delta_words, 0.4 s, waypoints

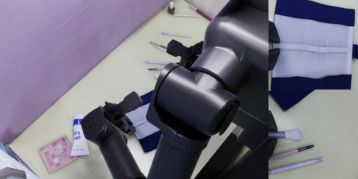R 141 1206 680, -47 87 12, 24 0 97, 15. L -11 1203 462, 37 90 22, 50 0 -86, 11. Camera 1220, 0 89 46, 100 0 0

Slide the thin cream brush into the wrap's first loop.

R right 6 up 34 near 4 tipright 1 close 15 L down 2 near 2 tipaway 0 close 11
